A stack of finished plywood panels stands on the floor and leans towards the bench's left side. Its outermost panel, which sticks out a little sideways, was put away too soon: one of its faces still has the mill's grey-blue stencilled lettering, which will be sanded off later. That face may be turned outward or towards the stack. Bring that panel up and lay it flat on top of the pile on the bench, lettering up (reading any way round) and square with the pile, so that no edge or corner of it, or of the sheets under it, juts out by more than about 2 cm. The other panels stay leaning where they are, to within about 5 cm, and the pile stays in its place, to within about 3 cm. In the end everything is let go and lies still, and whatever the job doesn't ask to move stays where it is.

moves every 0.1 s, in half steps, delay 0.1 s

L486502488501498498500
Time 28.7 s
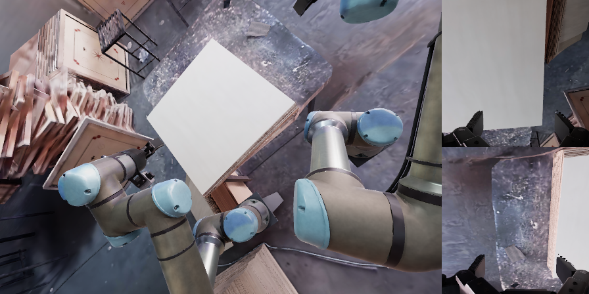C564 R516631376473589537418498443088 L378631278475589538418501443088

L476504476501496498500
L450512451502488494500
L436518436502484494500
L416530408504476490500
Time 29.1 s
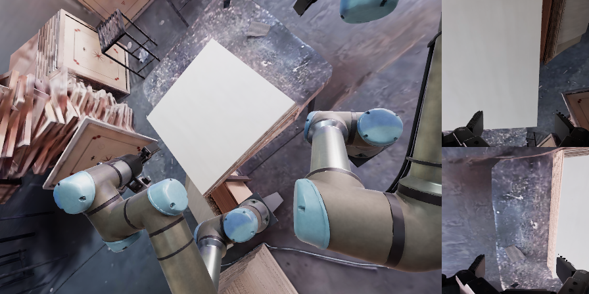C564 R516631376473589537418498443088 L368633269475589537423505436088

L411536395505472488500
L410548381506464484500
L417554379506460484500
L426564375506456484500
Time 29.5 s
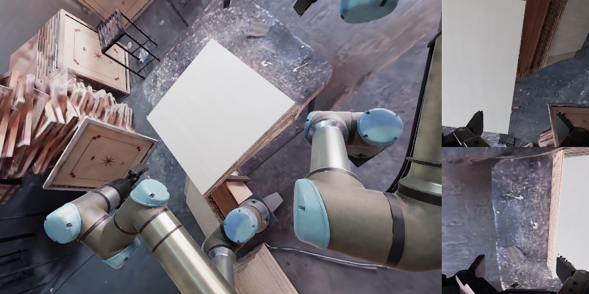C564 R516631376473589537418498443088 L354640251475590535437512423088

L432568374505454483500
L442576375506450481500
L448580375506448481500
L460588375506444481500
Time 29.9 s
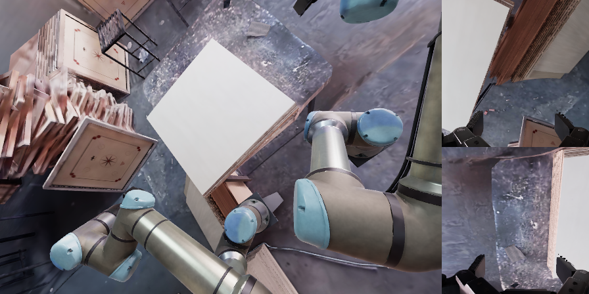C564 R516631376473589537418498443088 L342655225475592530469522407088

L466592375504442480500
L476598378504438480500
L479602381506436481500
L491608383505432483500
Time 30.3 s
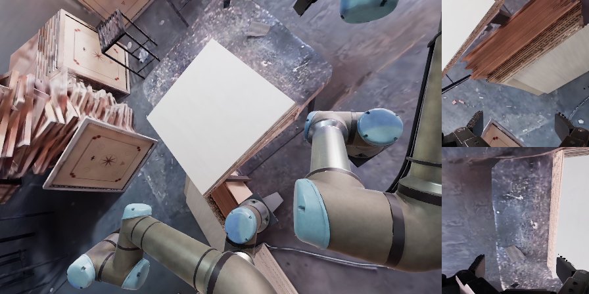C564 R516631376473589537418498443088 L338671205475594524505526404088

L497612385503432484500
L505616390503430484491
L510618394505430486491
L517622401505428488484
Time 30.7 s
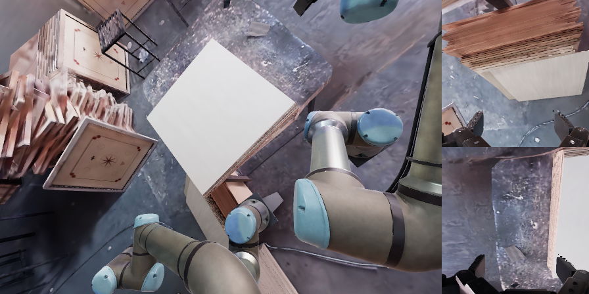C564 R516631376473589537418498443088 L338691185476596516548526416079

L522624402504426490493
L529628409502426491485
L534630413502426491493
L540634421502428494486
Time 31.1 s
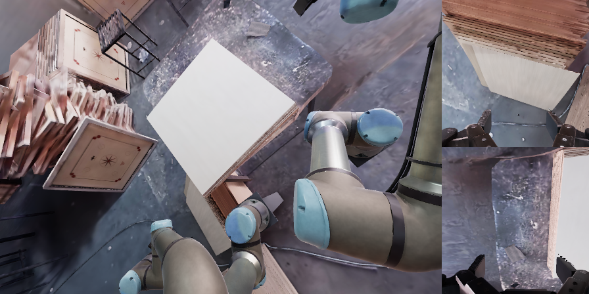C564 R516631376473589537418498443088 L343714168476597506581523447063

L543634423504428495493
L548636430503428497487
L552636434503430497494
L556640442503432500492
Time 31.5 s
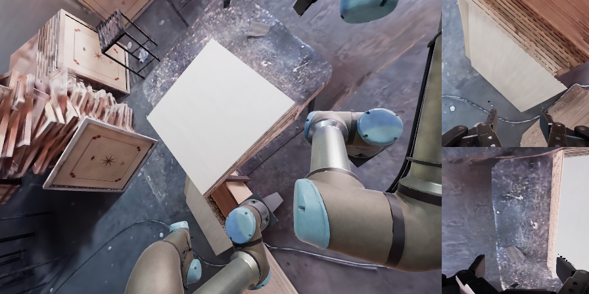C564 R516631376473589537418498443088 L351738155477597497597522489051

L557638447503434503500
L559642453503436503500
L561642458503438503500
L563644465503442503500
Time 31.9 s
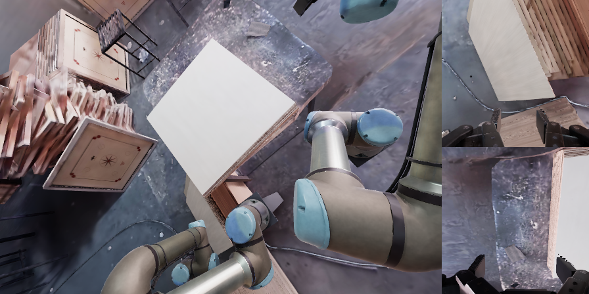C564 R516631376473589537418498443088 L361764146478597490593524528048

L565644469503446505500
L562644475502458504500
L562646477502466504500
L554638484502482501500
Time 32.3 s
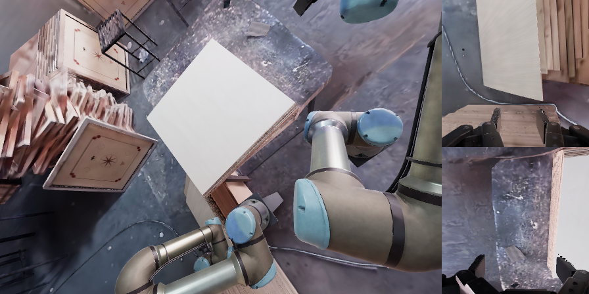C564 R516631376473589537418498443088 L372790141479597485580526554048

L550632485500492500500
L538610490
L531594492
L518566495
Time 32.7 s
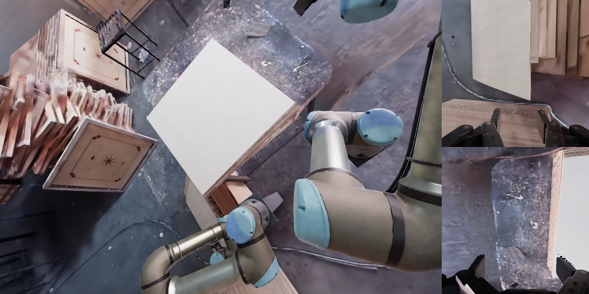C564 R516631376473589537418498443088 L379811139479597484578526557048

L512552495
L504526498
L503512500
hold
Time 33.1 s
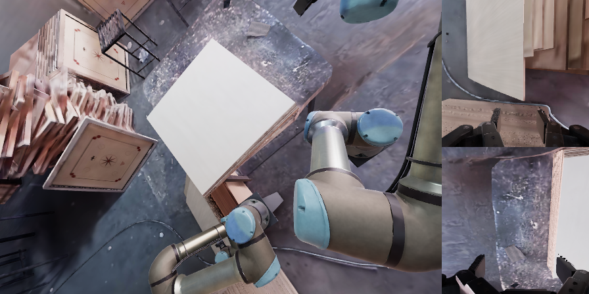C564 R516631376473589537418498443088 L381817138479597484578526557048

hold
L498508506
L493516508
L485534511
L480544514
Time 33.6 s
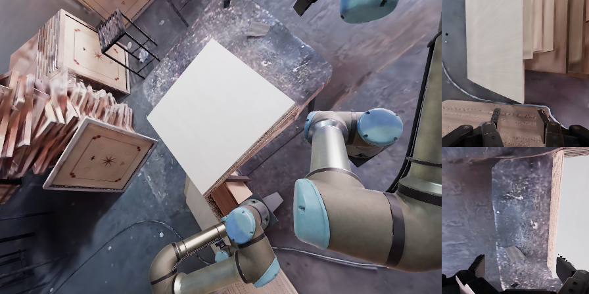C564 R516631376473589537418498443088 L379819139479597484578526557048

L481554513502498501500
L483552507
L489548501
L491542498
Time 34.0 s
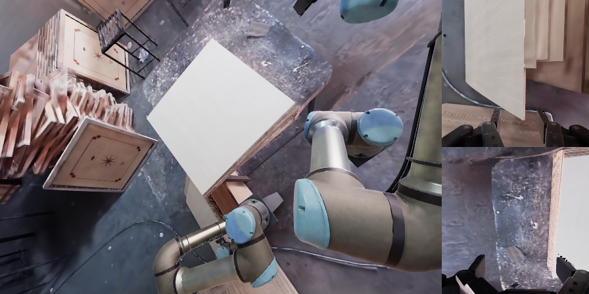C564 R516631376473589537418498443088 L376829141478596485578526557048

L493538496
L494536495
L495532496
L495532496
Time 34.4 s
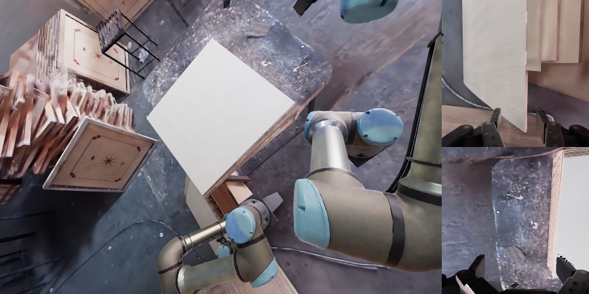C564 R516631376473589537418498443088 L375835140478596485578526557048

L495524496
L497520497
L501510498501500498460
L503506500501500498460
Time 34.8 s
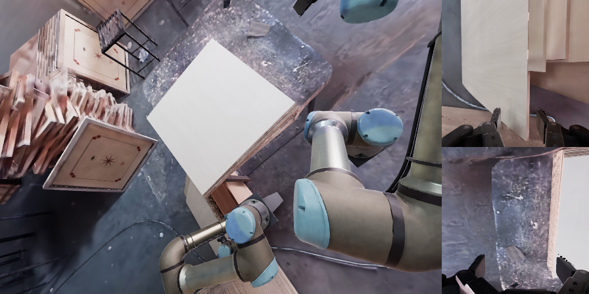C564 R516631376473589537418498443088 L374839140479597485578526557046

L501502498501500498460
L496500499500500500470
L503502503501500498480
L503502503500500500480
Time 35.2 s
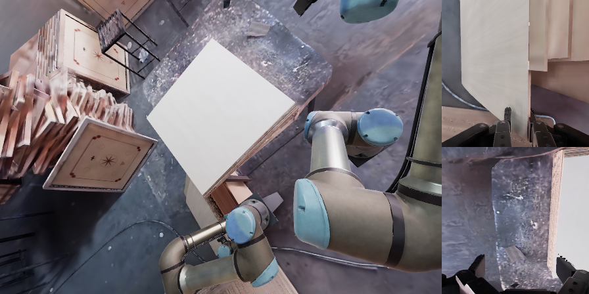C564 R516631376473589537418498443088 L374839139479597485578526558021

L502502501500500500480
hold
L503502503
L503502503
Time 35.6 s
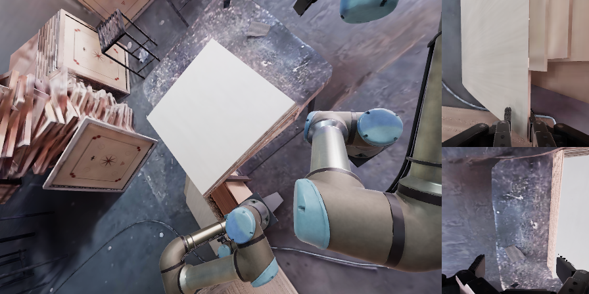C564 R516631376473589537418498443087 L374839139478596485577526557021

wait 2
L495494496
L488484489
L473464479
L461452471
L443434458498500499490
L433426452500500497481
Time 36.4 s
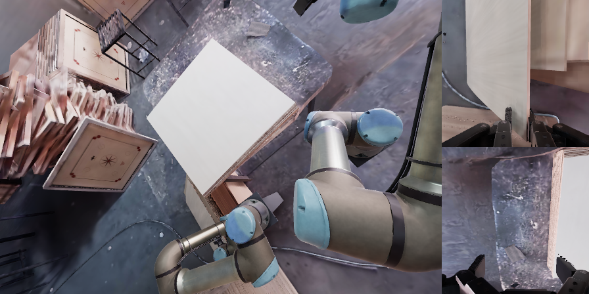C564 R516631376473589537418498443087 L368831135479597485578526558019

L418416439498500499482
L412416434500500500483
L402420427500500500485
L400422426500500500486
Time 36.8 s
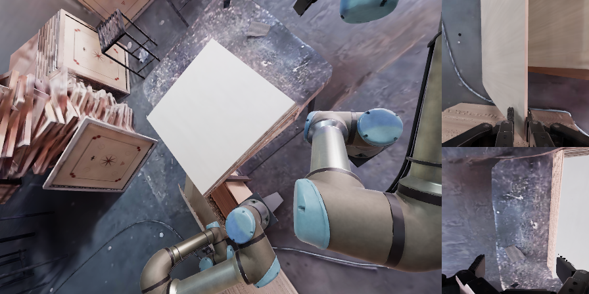C564 R516631376473589537418498443087 L352817124480597485578525558013

L396430425500500500488
L397434423500500500489
L394442421503500497490
L393448422505500494492
